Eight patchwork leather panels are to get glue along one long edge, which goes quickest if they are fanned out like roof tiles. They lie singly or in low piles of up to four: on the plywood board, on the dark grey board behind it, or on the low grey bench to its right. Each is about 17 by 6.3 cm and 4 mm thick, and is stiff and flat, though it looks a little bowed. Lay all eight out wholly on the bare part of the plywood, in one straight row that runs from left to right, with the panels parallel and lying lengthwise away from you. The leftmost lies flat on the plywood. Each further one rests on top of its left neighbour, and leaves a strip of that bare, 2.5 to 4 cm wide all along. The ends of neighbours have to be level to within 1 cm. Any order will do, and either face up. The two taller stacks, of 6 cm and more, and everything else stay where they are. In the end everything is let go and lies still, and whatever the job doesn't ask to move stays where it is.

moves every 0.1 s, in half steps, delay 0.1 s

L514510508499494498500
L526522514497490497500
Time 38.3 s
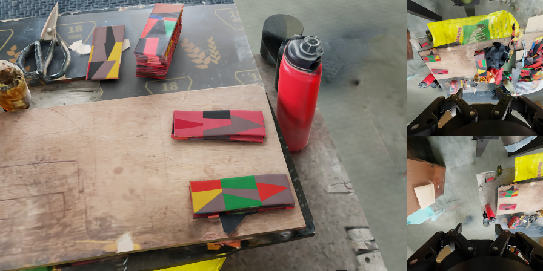C551 R592577347499587549400499501087 L408576346500587548400500498087

L553544529493478494500
L578562544491468493500
L608586561490456489500
L629604572487448488500
L645616581486440486500
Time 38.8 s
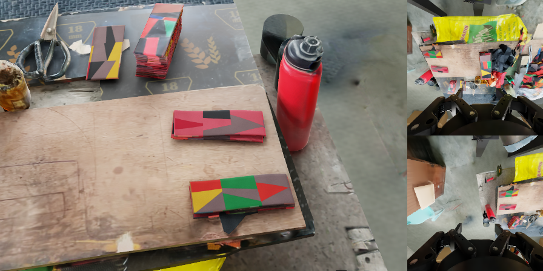C551 R592577347499587549400499501087 L417583351497589545401504486087

L655624584484436485500
L662628585483434483500
L664630587483434483500
L665630588483434483500
L665630588485434482500
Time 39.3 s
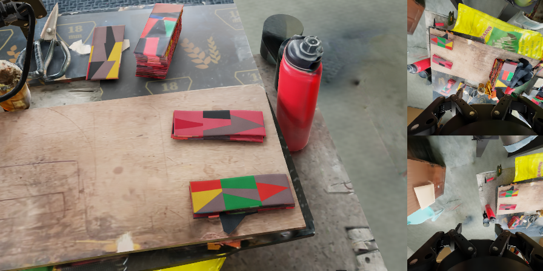C551 R592577347499587549400499501087 L439602364491593535412509454087

L667632588483432483500
L667632588483432483500
L667632588483432483500
L667632590483432483500
L667632590483432483500
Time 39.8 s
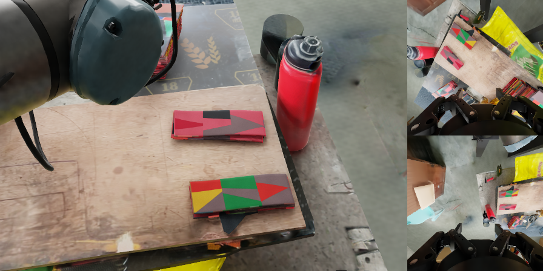C551 R592577347499587549400499501087 L464621377490597523434511426087

L665634590483434483500
L663638589483434483500
L662642587483434483500
L652650583484434485500
L645658576484434485500
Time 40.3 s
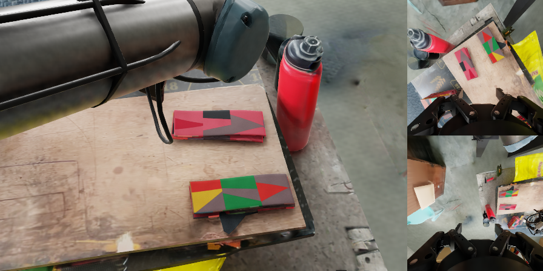C551 R592577347499587549400499501087 L488641390492599511464508407087

L619656563486438484500
L595652550486444486500
L566630533490456489500
L540606522490464491500
L522572513493476494500
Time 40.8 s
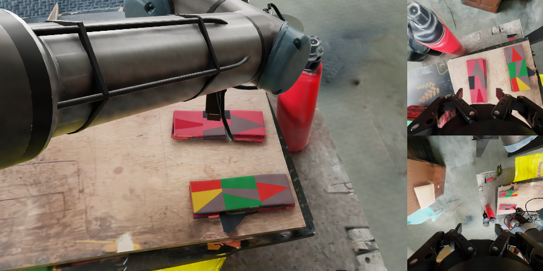C551 R592577347499587549400499501087 L505663399498600502494502400087

L511544507497486497500
L506524504499492498500
L503512503
L501506502
L500506500
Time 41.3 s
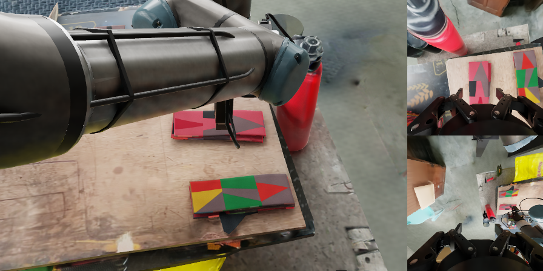C551 R592577347499587549400499501087 L507670400500600500502500400087

L500504500
hold
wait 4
L500514500
L500528500
L498538501
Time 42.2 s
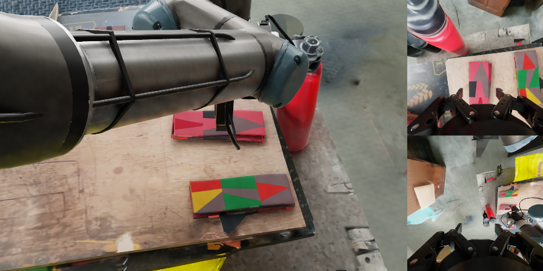C551 R592577347499587549400499501087 L507671400500600500503500400087

L497544499
L497540499
L498534501
L498522501
L498514501
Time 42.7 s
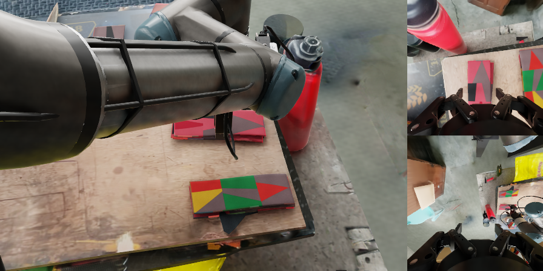C551 R592577347499587549400499501087 L507677400500600500503500400087

L500508500
L500504500
hold
hold
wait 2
L500500500497500499465
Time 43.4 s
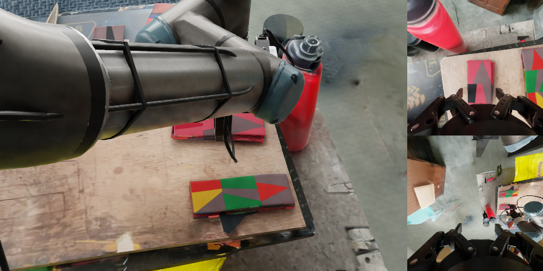C551 R592577347499587549400499501087 L507678400500600500503500400087

L500500500497500499465
L500500500498502501465
hold
L500498500500502500477
L500498500500500500490
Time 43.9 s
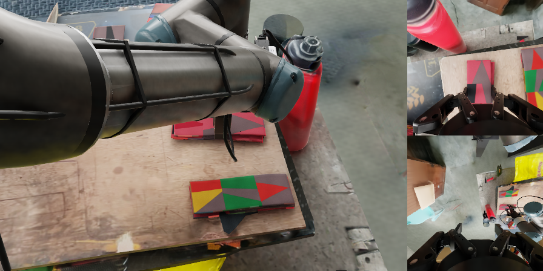C551 R592577347499587549400499501087 L507678400500600499502499400063

L496482500500502500490
L493466498500504500490
L460452491502526499490
L431442485502546499490
L383448473502574499490
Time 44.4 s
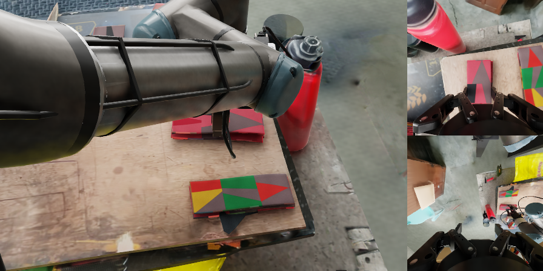C551 R592577347499587549400499501087 L506675400500600499498499400063

L346458463500596500490
L320470456500610500490
L304480453500620500490
L296488449499624498490
L291494447499626498490
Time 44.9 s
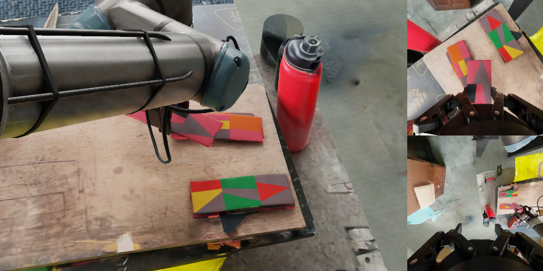C551 R592577347499587549400499501087 L483670395499600499452499413063

L291500447499626498490
L293506446501626497490
L312514452502614499490
L333522457502604499490
L373528468502582499490
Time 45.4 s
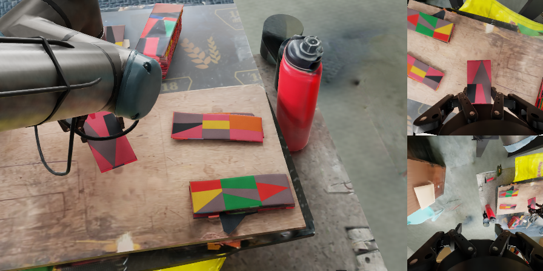C551 R592577347499587549400499501087 L452670388500600499409500460063

L408534476500564500490
L443528485500542500490
L467520491500524500490
L483512494500512500490
L492508496500506500490
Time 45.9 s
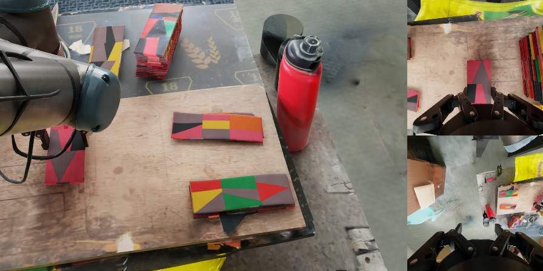C551 R592577347499587549400499501087 L439674384500600499400500490063

L495504498
hold
hold
hold
hold
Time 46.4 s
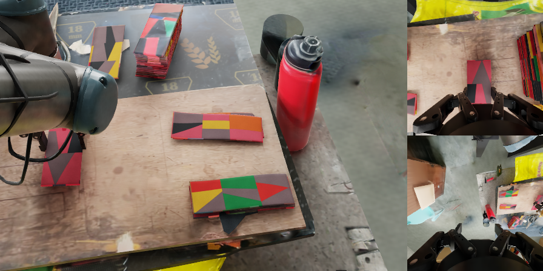C551 R592577347499587549400499501087 L438675384500600499400500492063

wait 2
L502510499
L503520501
L503526501
L503530501
L500526500
L500522500
L500514500
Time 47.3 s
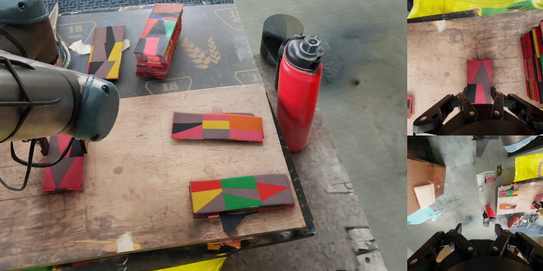C551 R592577347499587549400499501087 L438678384500600499400500492063

L502510499
L502506499
hold
hold
hold
